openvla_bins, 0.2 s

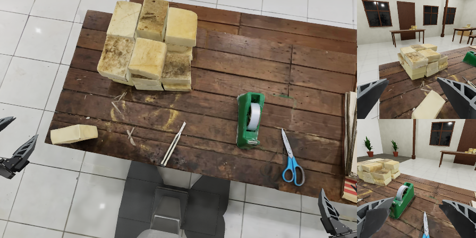R 388 175 483, -21 -86 47, 97 -23 3, 79. L -404 28 517, 54 -72 43, 83 55 -11, 79. Camera 763, 0 -22 -98

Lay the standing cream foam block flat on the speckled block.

128 128 128 128 128 128 255 126 129 129 125 123 134 255
